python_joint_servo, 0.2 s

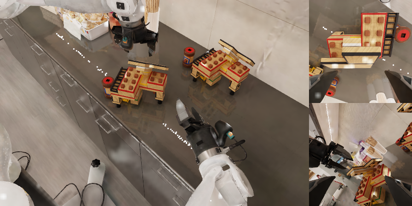R joints -14 -18 -2 -85 120 24 51, 506 -189 236, 43 90 3, 56 -24 -80, 75. L joints -39 -84 41 -60 -33 -19 -80, 545 77 251, 21 13 -97, -53 85 0, 74. Camera 133 -458 807, 42 46 -78, 74 -67 0
right.servo_j([-0.243, -0.308, -0.038, -1.476, 2.097, 0.416, 0.889])
right.gripper.move(0.075)
left.servo_j([-0.686, -1.458, 0.716, -1.044, -0.580, -0.324, -1.399])
left.gripper.move(0.074)

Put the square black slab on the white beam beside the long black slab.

left.servo_j([-0.730, -1.406, 0.719, -1.098, -0.581, -0.335, -1.409])
left.gripper.move(0.075)
